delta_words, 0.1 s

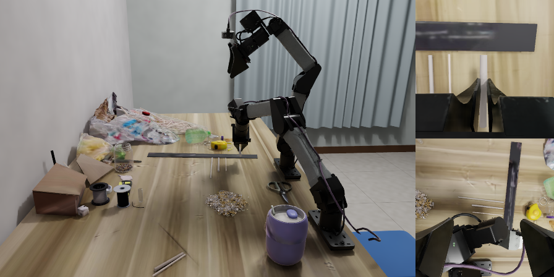R 94 173 1393, -79 62 0, -6 -7 100, 87. L 147 528 1470, 2 72 69, 100 0 -4, 9. Camera 597, 0 31 95, 100 0 0

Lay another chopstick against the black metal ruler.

R tipaway 0 open 1 L right 2 down 9 tipaway 0 close 9
